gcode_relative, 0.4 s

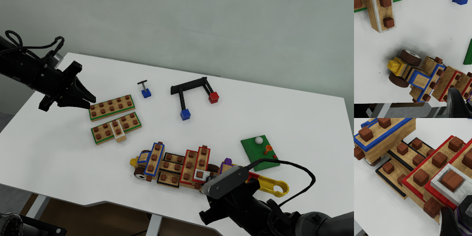R 203 -70 126, 56 52 -65, 68 -73 0, 34. L 312 263 225, 19 -61 -77, 46 -64 62, 16. Camera 21 -22 643, 56 12 -82, 21 -98 0

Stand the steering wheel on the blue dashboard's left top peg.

T1 G91 G1 X-15.0 Y-21.1 Z44.3 A3.4 B-1.6 C-1.3 S34.4
T2 G91 G1 X42.9 Y-10.8 Z-17.0 A8.8 B-0.5 C3.0 S43.3
